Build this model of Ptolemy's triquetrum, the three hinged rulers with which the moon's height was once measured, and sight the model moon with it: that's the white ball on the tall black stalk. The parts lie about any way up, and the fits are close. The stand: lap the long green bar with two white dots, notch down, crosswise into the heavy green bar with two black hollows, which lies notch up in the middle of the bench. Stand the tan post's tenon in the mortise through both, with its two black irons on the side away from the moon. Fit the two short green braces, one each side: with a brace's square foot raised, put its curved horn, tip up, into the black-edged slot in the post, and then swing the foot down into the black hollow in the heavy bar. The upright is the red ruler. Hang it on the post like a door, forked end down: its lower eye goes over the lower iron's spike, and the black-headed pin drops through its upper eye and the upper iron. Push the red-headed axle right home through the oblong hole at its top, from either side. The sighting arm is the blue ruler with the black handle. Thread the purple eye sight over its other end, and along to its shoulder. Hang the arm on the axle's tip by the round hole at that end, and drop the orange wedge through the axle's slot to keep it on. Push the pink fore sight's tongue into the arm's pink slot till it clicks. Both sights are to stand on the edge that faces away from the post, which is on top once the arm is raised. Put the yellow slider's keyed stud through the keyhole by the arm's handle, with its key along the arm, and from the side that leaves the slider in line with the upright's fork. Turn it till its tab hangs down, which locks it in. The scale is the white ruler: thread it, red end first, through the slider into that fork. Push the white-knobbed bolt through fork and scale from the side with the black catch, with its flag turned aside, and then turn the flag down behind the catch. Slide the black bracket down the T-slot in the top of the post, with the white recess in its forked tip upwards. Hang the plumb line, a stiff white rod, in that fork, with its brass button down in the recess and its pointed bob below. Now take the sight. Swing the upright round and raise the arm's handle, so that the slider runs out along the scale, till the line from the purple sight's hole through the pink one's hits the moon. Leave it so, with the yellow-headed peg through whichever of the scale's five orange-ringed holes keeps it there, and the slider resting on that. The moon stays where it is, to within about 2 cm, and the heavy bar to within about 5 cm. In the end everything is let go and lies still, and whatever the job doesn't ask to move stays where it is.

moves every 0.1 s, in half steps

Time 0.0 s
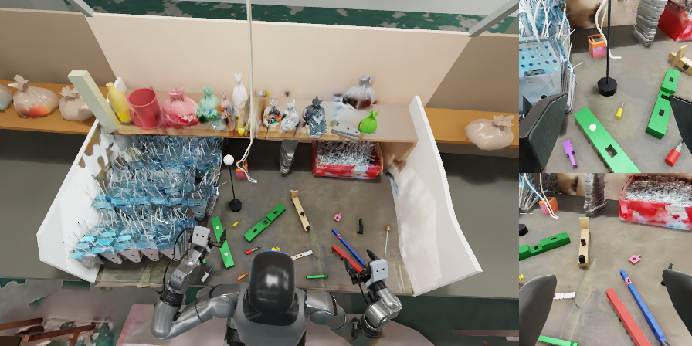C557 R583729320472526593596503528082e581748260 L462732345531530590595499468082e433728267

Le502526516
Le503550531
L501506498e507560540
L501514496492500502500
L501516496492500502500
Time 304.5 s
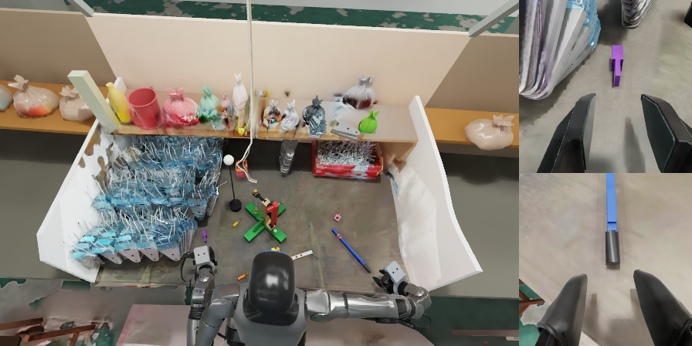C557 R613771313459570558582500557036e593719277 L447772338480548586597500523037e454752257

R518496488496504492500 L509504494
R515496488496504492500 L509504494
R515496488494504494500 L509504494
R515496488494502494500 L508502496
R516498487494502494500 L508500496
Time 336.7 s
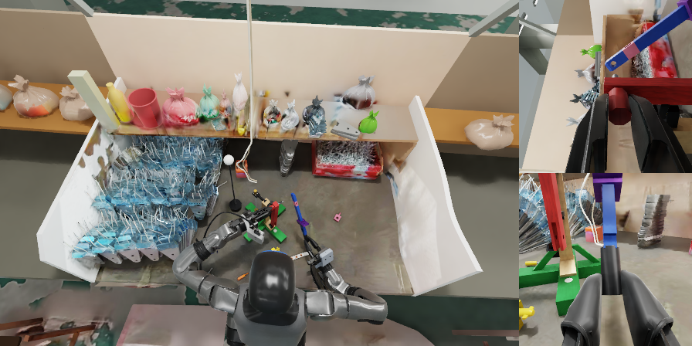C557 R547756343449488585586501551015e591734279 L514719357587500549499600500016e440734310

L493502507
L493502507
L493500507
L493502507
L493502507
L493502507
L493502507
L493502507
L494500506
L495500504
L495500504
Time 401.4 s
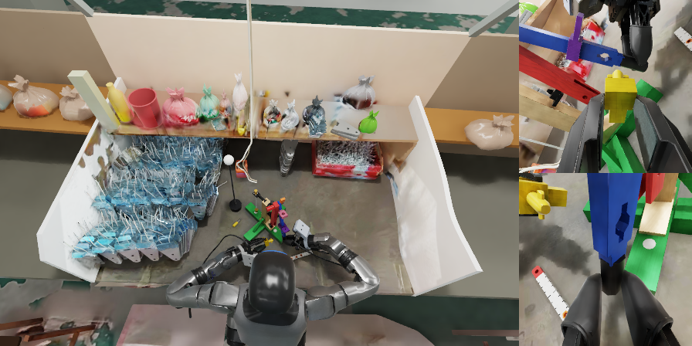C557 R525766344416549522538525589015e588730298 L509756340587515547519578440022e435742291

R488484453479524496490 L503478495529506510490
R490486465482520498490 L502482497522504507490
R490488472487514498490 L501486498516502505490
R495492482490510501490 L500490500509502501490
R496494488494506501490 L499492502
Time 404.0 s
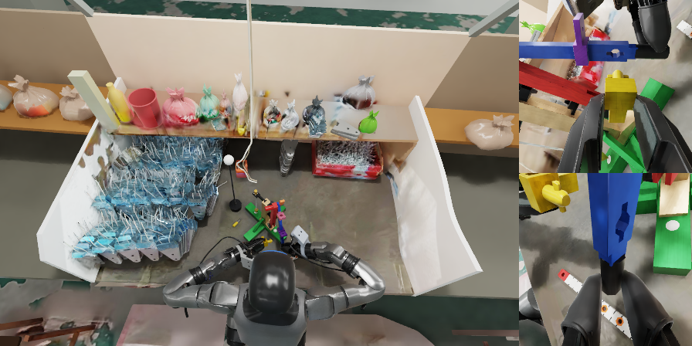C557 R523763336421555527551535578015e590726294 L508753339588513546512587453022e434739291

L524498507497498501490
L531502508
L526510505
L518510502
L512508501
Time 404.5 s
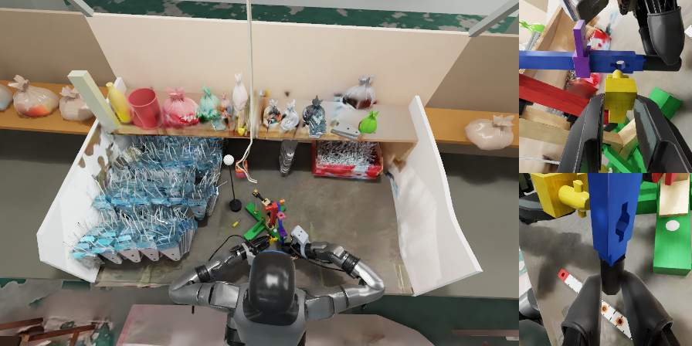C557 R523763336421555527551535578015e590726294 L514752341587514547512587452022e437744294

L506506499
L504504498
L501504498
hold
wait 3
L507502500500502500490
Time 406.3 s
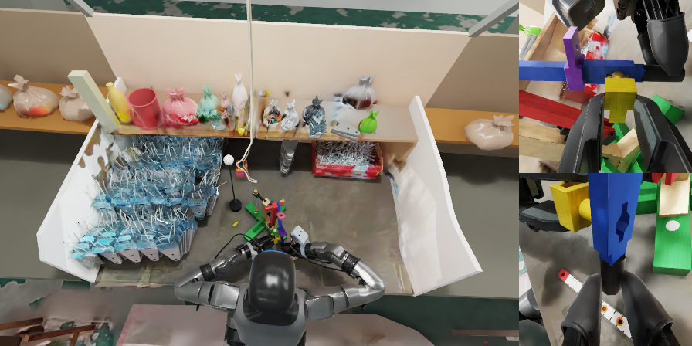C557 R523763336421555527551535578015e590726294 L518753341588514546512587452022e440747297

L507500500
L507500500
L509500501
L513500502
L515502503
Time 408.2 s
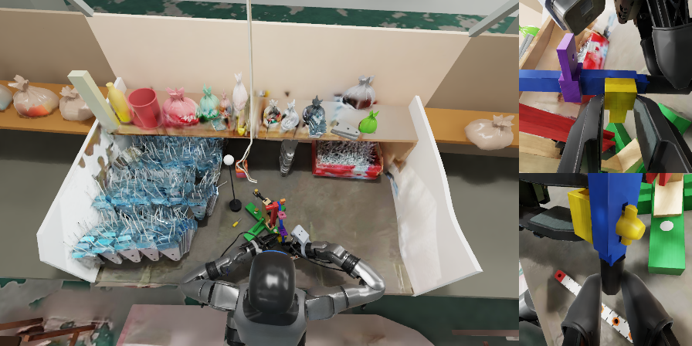C557 R523763337422556529553534578015e590725294 L522753343588514546512585449022e444750300

R496500495 L501500498467504488490
R496500495 L501500498455502485490
R498500496 L501500498446500484490
R498500496 L502502497440500482490
R498500496 L502500497439502484490
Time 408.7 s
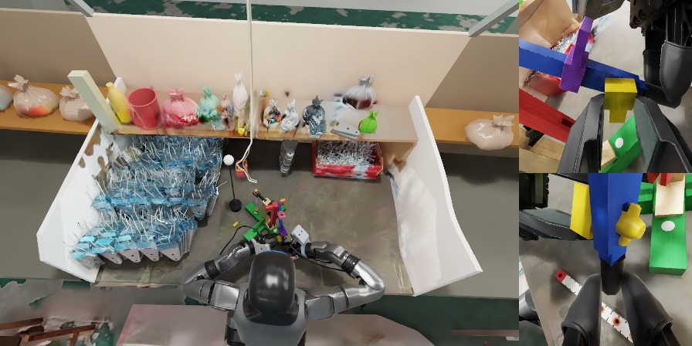C557 R523763337422555529553534578015e590726294 L522754343590519539521561423022e444751301

R498500496 L502500497439502484490
R498500496 L502500497439502484490
R498500496 L502500497439500484490
R498500496 L501500498439500484490
R498500496 L502500497442502483490
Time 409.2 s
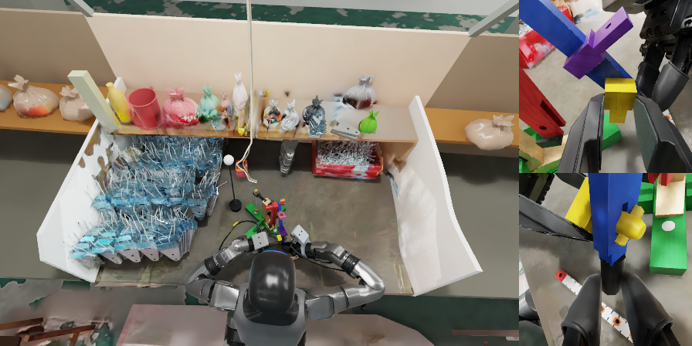C557 R523763337422555528552534578015e590726294 L522754342592524530526519405022e446752302

L502500497442502483490
L503498499448500485490
L501498498453500488490
L501498498462500489490
L503498499469500492490e514510504
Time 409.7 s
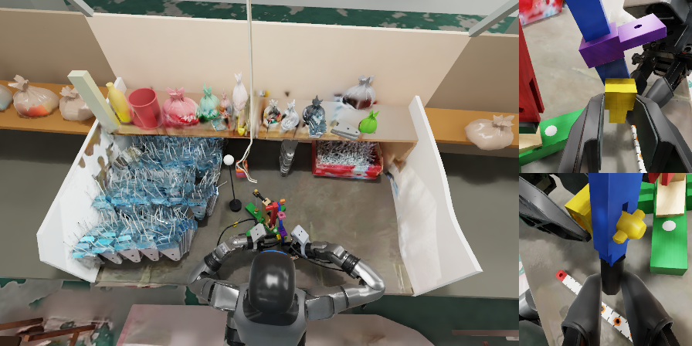C557 R523763336422555528552534578015e590726294 L522754341595524522526485405022e448753304

L503498499478500493490
L502498501486502496490
L502498501492502497490
hold
hold
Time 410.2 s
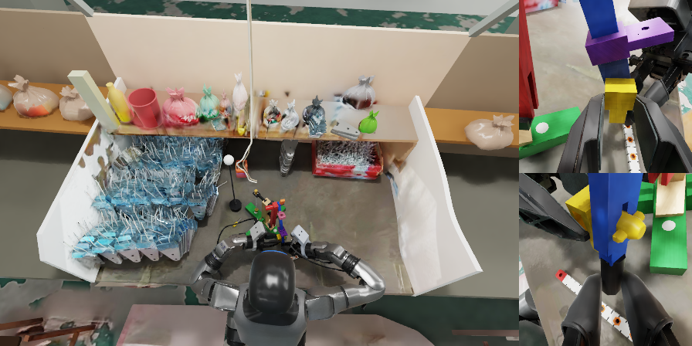C557 R523763336422555528552534578015e590725294 L522754341595523519525475406022e450754304

hold
L502498501498500499522
L502498501498500499522
L502498501498500499517
R504502505 L503494495
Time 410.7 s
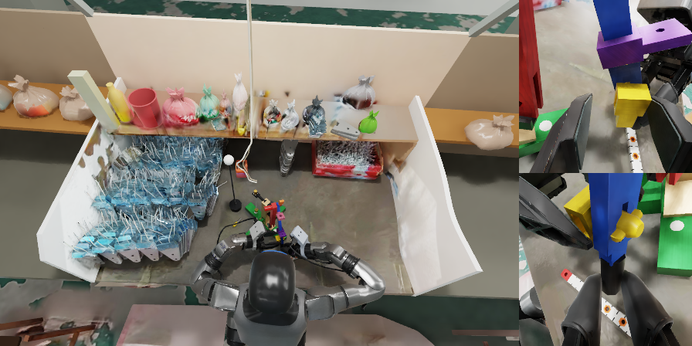C557 R522763335420555526550535579015e590726294 L522755342595524521526475407042e450754304

R506502506 L505496496
R506502506 L504496498
R506502506 L502496497
R506502506 L493494496
R506502506 L483492496
R506502506 L459484490
R506502506 L443476484
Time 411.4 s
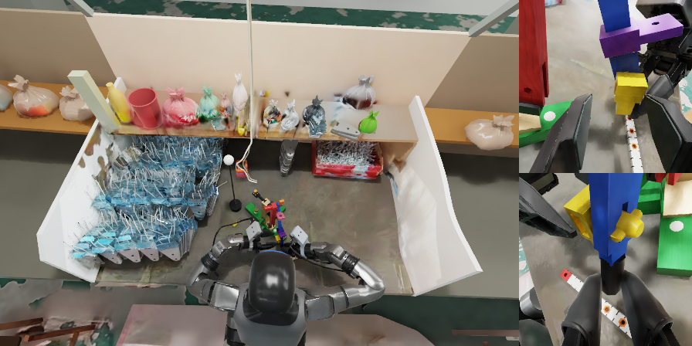C557 R522763335421555527551535579015e590726294 L517754341595525520527474407042e446752300

R505502503 L422478477500498500482
R505502503 L411480472502496501482
R505500503 L398494466502488508490
R505502503 L396504462502484511500
R506502509503500499490 L392516457502478518500
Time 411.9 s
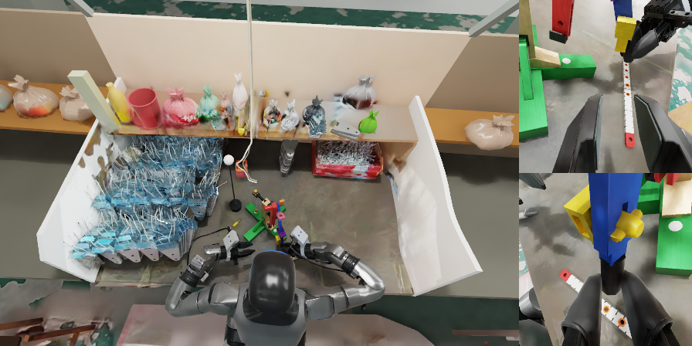C557 R522763335421554527551535579015e590726295 L495757332591533527537471412025e436743281

R507504514506496499490 L389522458505474525500
R511510531513490502490 L385528453505470532500
R513514542519482503490 L383530449503468535500
R514518555526476508490 L381532445501468539500
R512520561529472507490 L381532441498468539500
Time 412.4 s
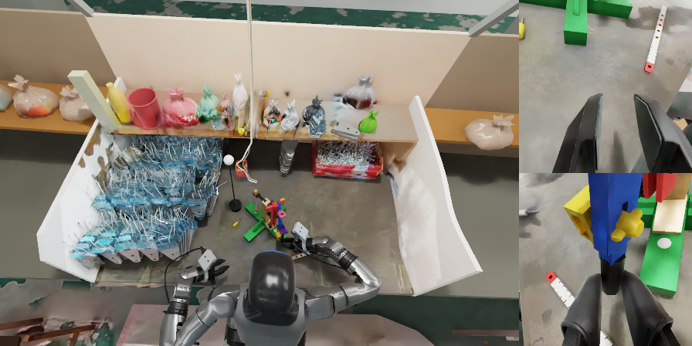C557 R523764341415548522540531586015e589730297 L472764320574550545560479423025e439734256

R509516559529474507490 L388532441495470537500
R508514553524476507490 L395530440493470536500
R507510540518480505490 L411526446493474532500
R505508532515486503490 L420522450491478528500
R505504522511490502490 L437518458493482522500
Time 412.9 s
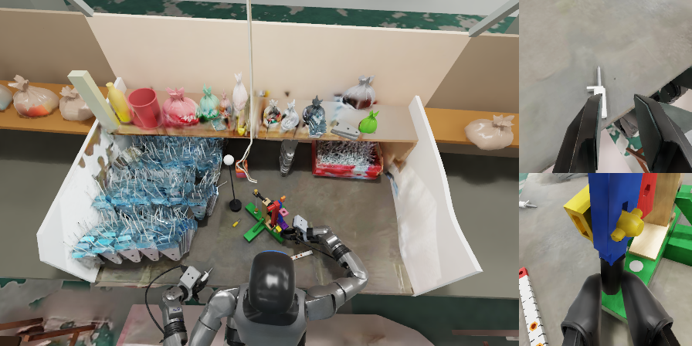C557 R522767351408538513521518596015e583737304 L450770308547568556580495440025e450728244

R503502517507494500490 L446514462492484519500
R504500512 L462510470494488513500
R503500507 L472508477494492508500
R502500504 L482504483495494504500
R502498504 L487502487493494503500
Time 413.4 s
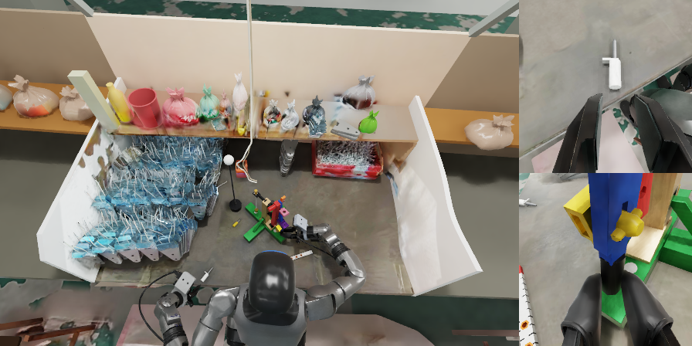C557 R523768352408537511518516597015e582738305 L444772304539572558583500444025e452728242

R502498504 L492502490494496501500
R502500504 L495502489494496501500
R502498504 L495502489
R502498504 L495502489
R502498504 L495502489
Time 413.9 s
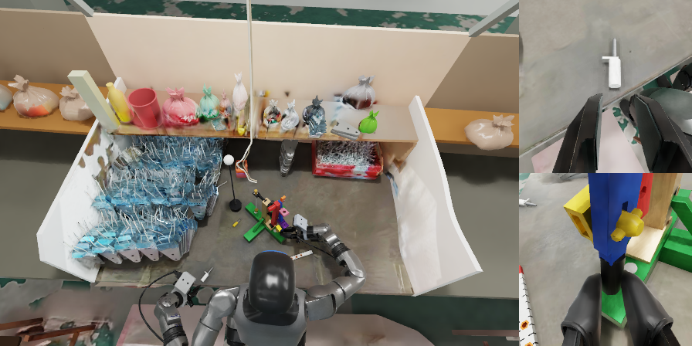C557 R523768352408537511518516597015e581738305 L444772304539572558583500444025e452728242

R502498504 L495502489
R502498504 L495502489
R502500504 L495502489
L495502489
L494500494
L495500497
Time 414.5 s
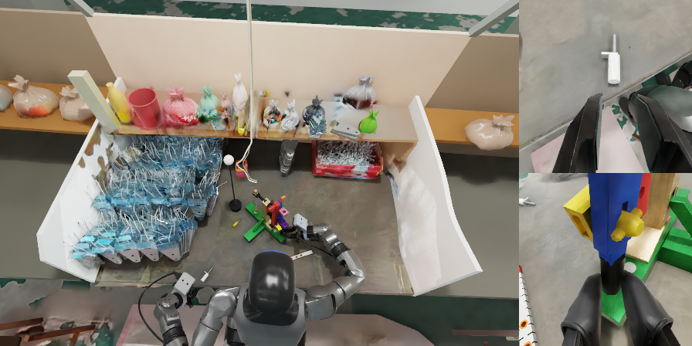C557 R523768352408538512519516597015e581738305 L444772303538573557584499445025e452727242

L497500498
hold
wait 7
R500500500500500500522
R500500500499500502522
R500500500500500500516
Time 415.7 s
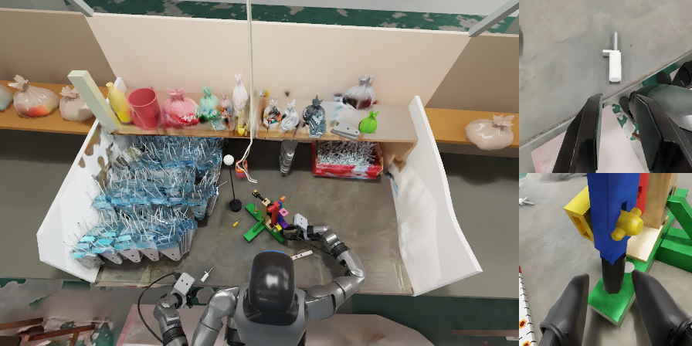C557 R523768353408538512519516597034e582738305 L443772303537573557584499446025e452727242

hold
hold
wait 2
R509496497
R521492497
R543482493
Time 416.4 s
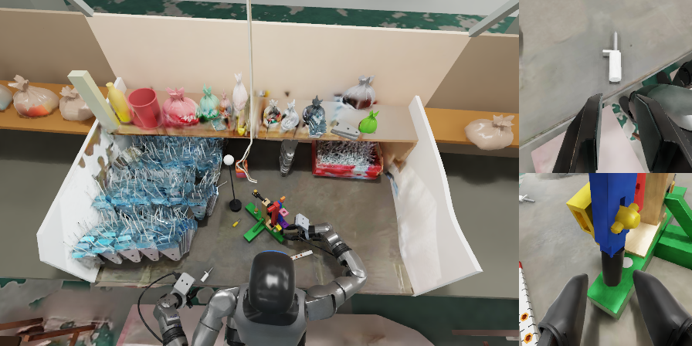C557 R525767352409539512519515597035e582737305 L443772303537573557584499446025e452727242

R560472489
R559476476502492494491
R545482465505482484491
R518500447510468473495
R499514437514458464500
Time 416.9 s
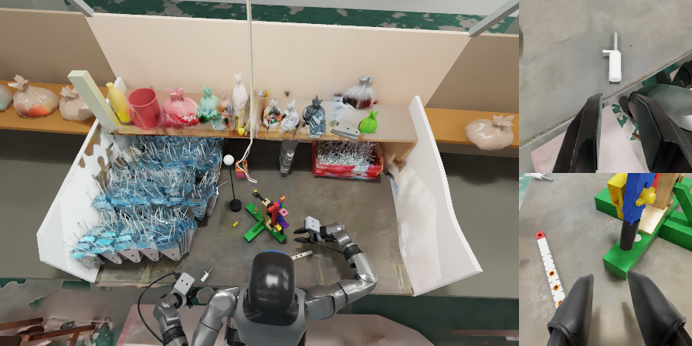C557 R535763345413549503508509599027e587730301 L443772303537573557584499446025e452727242

R483528431512454460500
R479536431512456460500
R479536438510462463500
R481534445509466468500
R485528457508474474500e496508507
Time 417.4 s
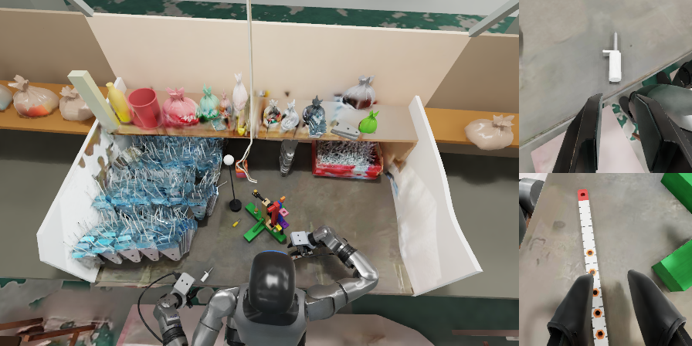C557 R530769331431570483478501597027e587727302 L443772303537573557584499446025e452727242

R488524463506478480500e494512506
R493516478504486486500
R499510487504490491500
R500506493501496496500
R501506496
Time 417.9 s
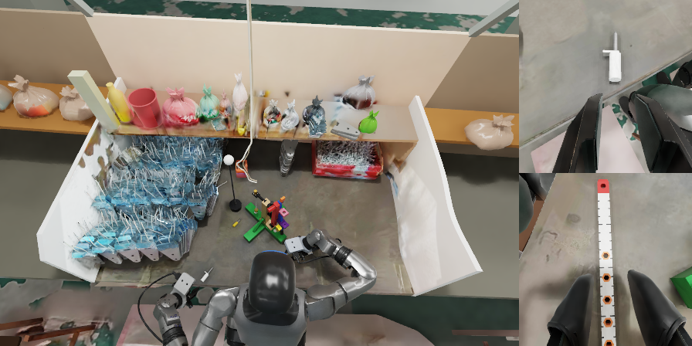C557 R528771328438576480469500595027e586728303 L443772303537573557584499446025e452727242

R502504497
R501504498
R501504498
R501504498
R501504498
R501504498
R496512495 L504508505
R492520494 L507514512
R482536491 L515530522
R476548486499500497500 L519542529
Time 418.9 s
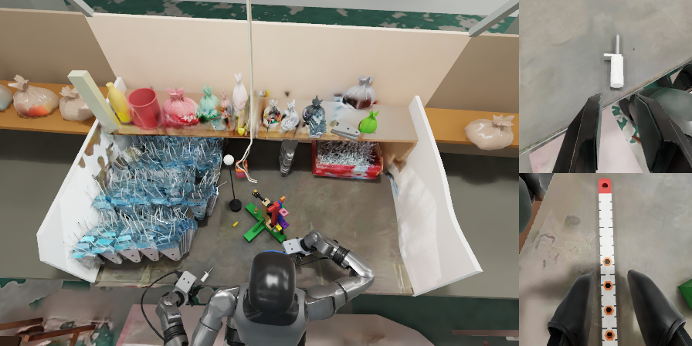C557 R526775327439576479468500595027e585731304 L444775305538573557584499446025e451729243

R474548485 L523544530
R476544486 L523542527
R483534489 L517530518
R488526492 L513522513
R498516496498500499473 L508512506501502503475
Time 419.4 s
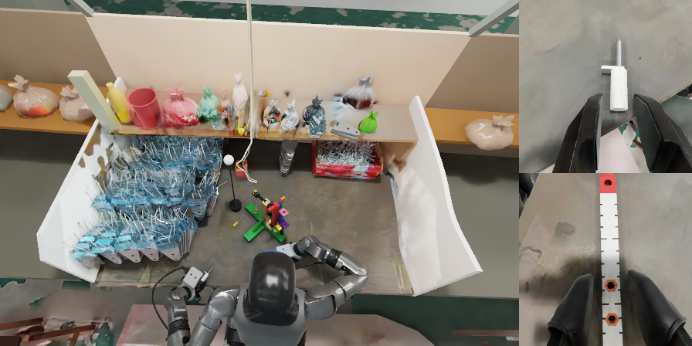C557 R521782325439577479468500595020e583735305 L448782310538573557584499446019e449734246

R499510497498500499473 L505506503502502501475
R503508495498500499487 L503502502502502501488
R503508495497502498487 L503502502502502501488
R503508495497502498487 L502502501500502500488
R503506495
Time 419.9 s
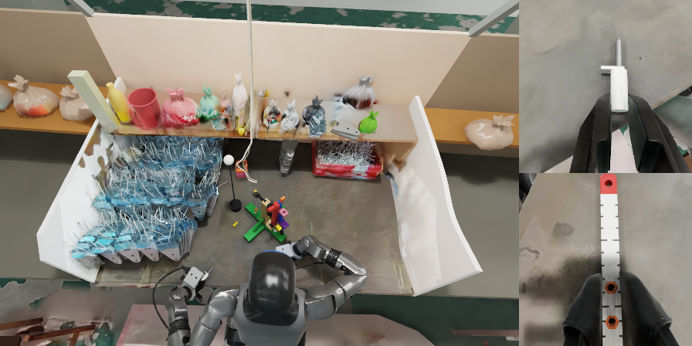C557 R521782325439577479467500595014e582736305 L448782310538573557584499446012e449734246

R503506495
R503508495
R503508495
R503508495
R503508495
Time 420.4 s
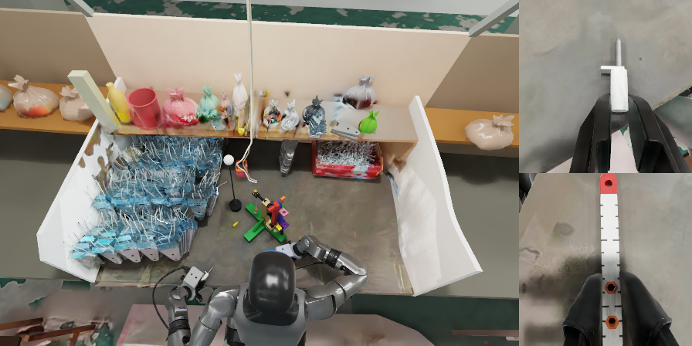C557 R521782325439577480468500595014e583735305 L448782310538573557584499445012e449734246

R503506495
R503506495
R503508495
R503508495
R503508495
R503508495
R503506495
R503506495
R503508495
R503508495
R503508495
R503508495
R503508495
R503506495
R503506495
R503506495
R502496497 L502492501
R502486497 L500482500
R505458496494504501490 L503460502
R503432495492506504490 L506442506
R506428494475516512490 L523438523503506495490
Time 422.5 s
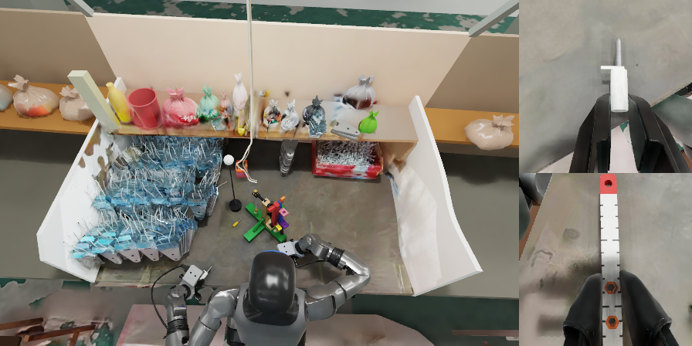C557 R522775325439576479471504596014e584732305 L448776311537574556584499445013e448732247

R511438491457526517490 L538442537506510492490
R518452495448534521490 L563454561504516486490
R520462499445538521490 L581466577504518483490
R519470500444538523490 L600474585500520481490
R521472502444538523490e507512478 L610484580498520482490
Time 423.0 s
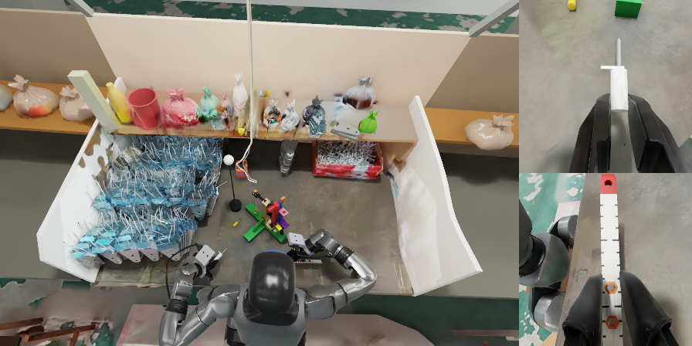C557 R526767323423556470493539592014e587730301 L464767328551567553575496433013e438735261

R522474503444538523490e507514478 L610486566497518486490
R523474505444538523490 L604490550495516489490e480518617
R523472508446538524490 L595490534496514492490e493508605
R524474507444538523490 L588488530497512493490
R526474508444538523490 L579488526498510496490
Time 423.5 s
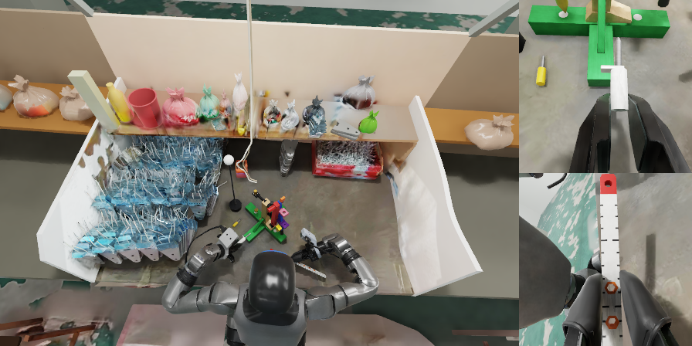C557 R532763324408531476507574567014e588732297 L486762341561562549566494425013e434740287

R525476509443536525490 L571488520498510499490
R527476510445536526490 L558490514497508501490
R527478510446536524490 L552490513498508499490
R524480511450532522490 L543490511
R522480514455530521490 L537490510500504500490
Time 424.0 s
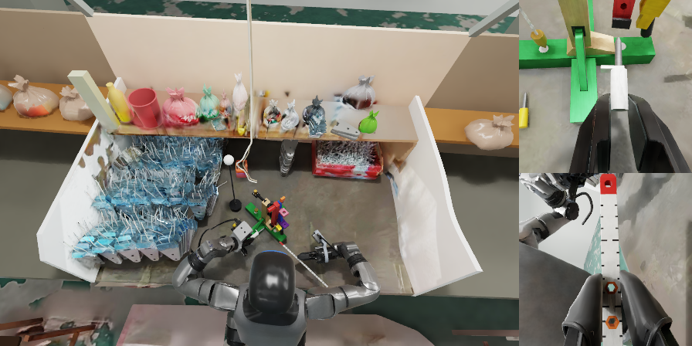C557 R537759325401509492507595530014e589733294 L497760345563562546562495422013e439741302

R517484514462524518490 L524490507
R514488514467522517490 L518492505
R507490519475516512490 L511492505
R498492521481512511490 L509490504
R494496520489508505490 L505488503
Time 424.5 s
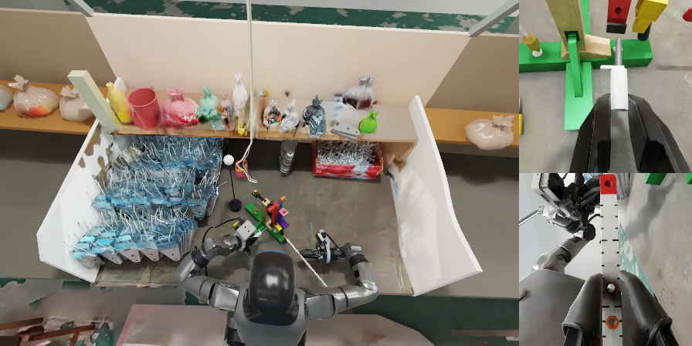C557 R538758329400500503500599510014e588734295 L500760345562564545562495421013e440742305

R493496517495504504490 L505486503
R497496512 L507486504
R500498507 L506486506
L504486505
L504488505
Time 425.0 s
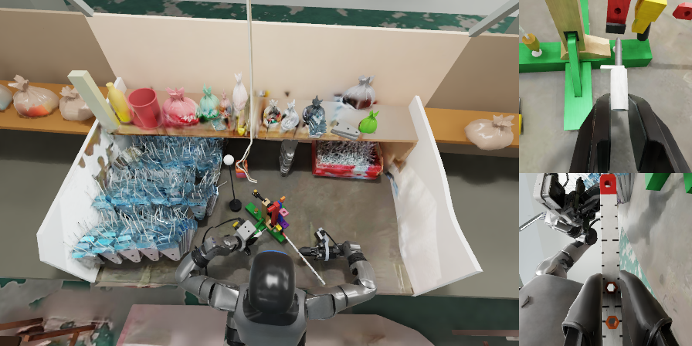C557 R537757331400499504499600509014e588735296 L500760345562564545561495421013e440742305

L504488505
L503486507
L506486506
L504486508
L504486505
L504488505
L504488505
L504488505
L504486505
L504486505
L506486506
L506486506
L504488505
L504488505
L504488505
L506486506
L506486506
L506486506
L504488505
L504486505
L504488505
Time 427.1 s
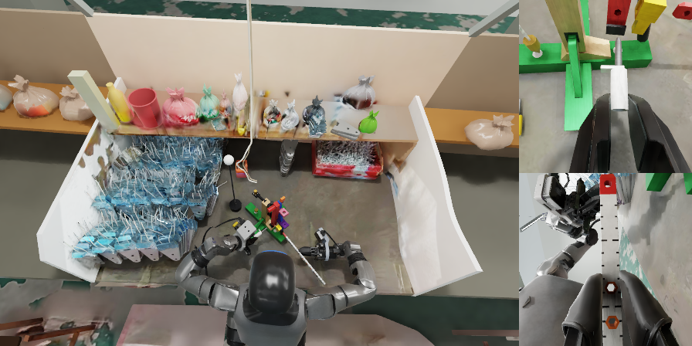C557 R537757331400498505499600509014e588735296 L500760345563564545561495421013e440742306

L504490505
L504490505
L502490504
L503490502
R497502501 L502492504
R496504502502502501490 L502492504
R492506504503504502490 L502492504
R492508504505504503490 L502492504
R492506504 L502492504
R492502504 L502492504
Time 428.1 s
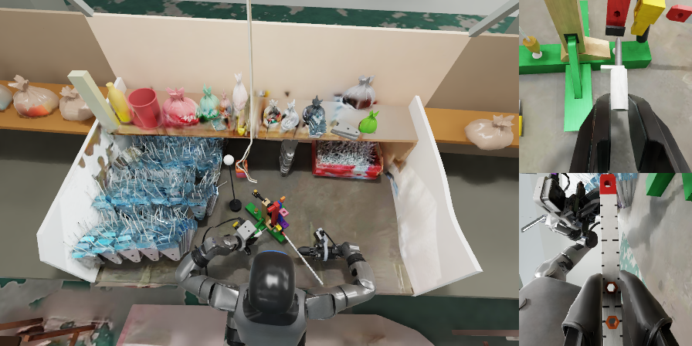C557 R536758331400497506498599511014e587736296 L500760345563563545561495421013e440742306

R493502507 L502492504
R493500510 L502492504
R496498507 L502492504
R495500504 L502492504
R495500504 L502492504
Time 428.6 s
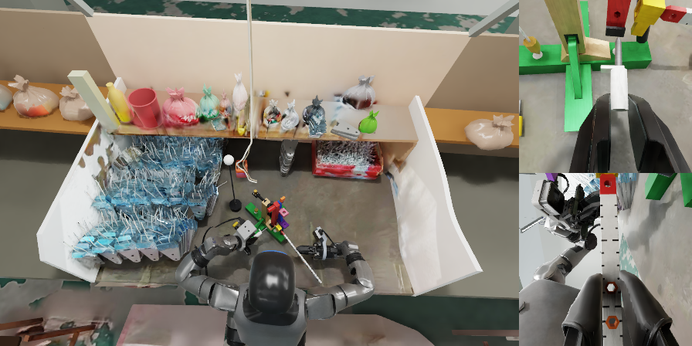C557 R536758333400497507498599511014e587737297 L500759346563563545561495421013e440742306

R494498506 L502492504
R494498506 L502492504
R494500506 L502492504
R493500507e492514504 L502492504
R493500507 L502492504
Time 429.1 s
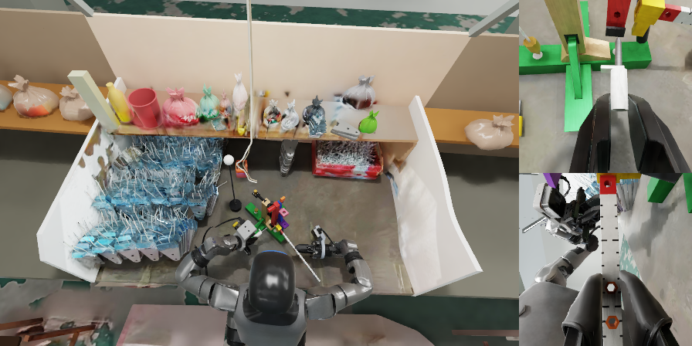C557 R534758334400496506497599511014e586738298 L500759346563563545561495421013e440742306

R496500507 L502492504
R498502506 L502492504
R497502505 L502492504
R497502505 L502494504
R496502502 L502494504
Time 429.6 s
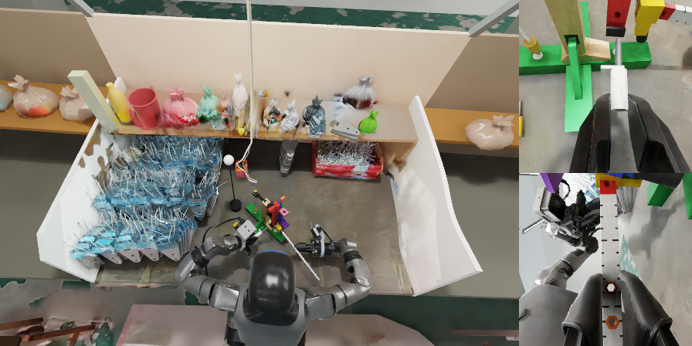C557 R534758335400496507497599511014e585739298 L500759346563563545561495421013e440742306

L502494504
L502494504
L502494504
L502494504
L501494503
L501494503
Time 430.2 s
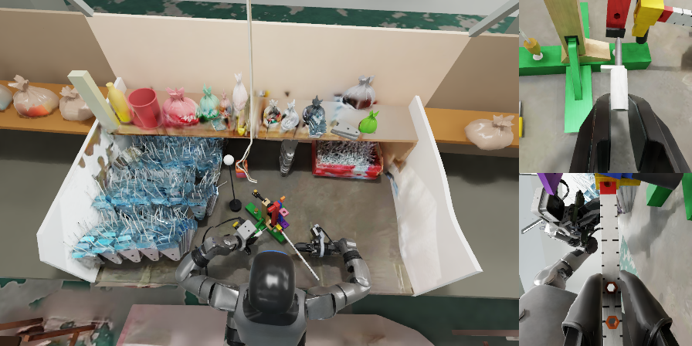C557 R533758335400497507497599511014e585739299 L500759346563563545561495421013e440742306

L501494503
L501496503
L501496503
L501496503
L501496503
L501496503
L501496503
L501496503
L501496503
L501496503
L501496503
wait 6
R499498502497500498490
R498494506494500498490
R497492508491500496490
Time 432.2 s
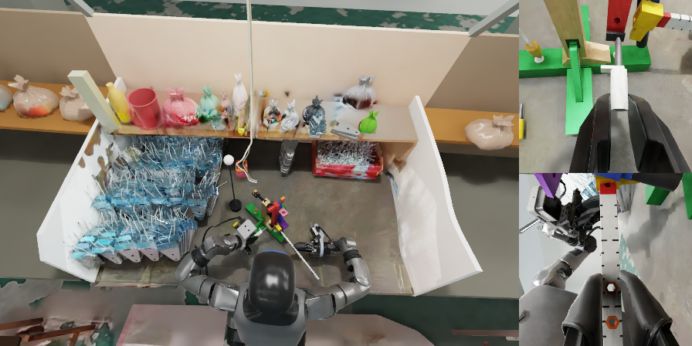C557 R533757336400499506499600509014e585738299 L500759346563562546561496421013e441741306

R497492508489500498490
R498494506492500497490
R498496506494502498490
R497496508493502500490
R496496509491502499490
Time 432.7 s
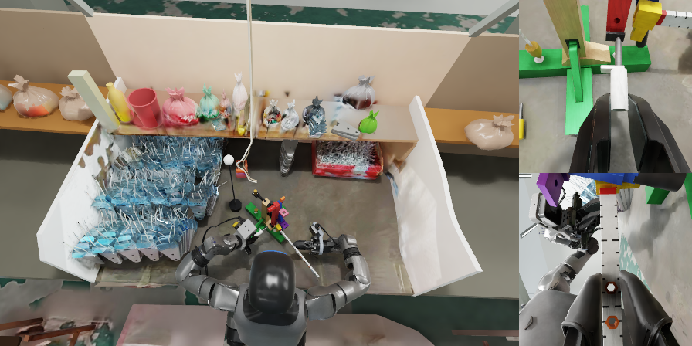C557 R532756337400500506501600504014e584738301 L500759346564562546561495421013e441741306

R496496509494502498490
R496496507494500498490
R494496508494500498490
R494496508491500499490
R496494507491502499490
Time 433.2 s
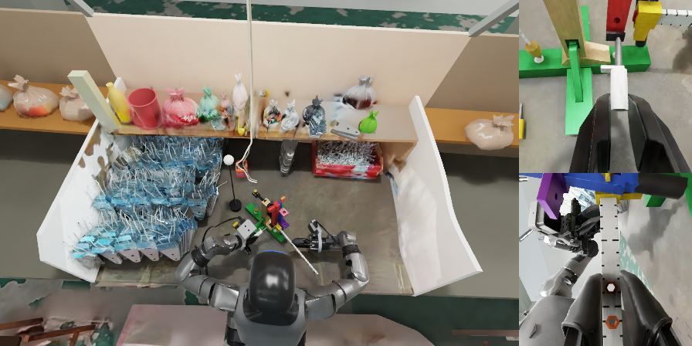C557 R531755339400503505503600500014e583737303 L500759346564562546561495421013e441741306

R496496507493502500490
R496496507493502500490
R497496508
R497498508
R497498508
